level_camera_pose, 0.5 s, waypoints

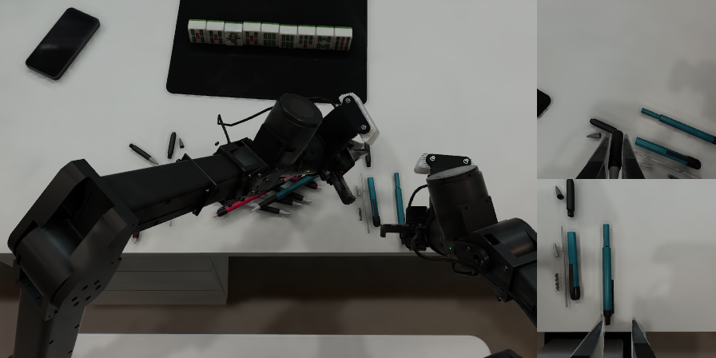R 243 776 241, -1 90 43, 100 2 -1, 23. L 142 763 353, 77 55 31, 40 -5 -92, 10. Camera 850, 0 93 37, 100 0 0
R561694310499590543600502499023 L536691338577555531540495408010

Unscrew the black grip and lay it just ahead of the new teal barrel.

R565686300500597526600500499024 L549698343572551546554499416000
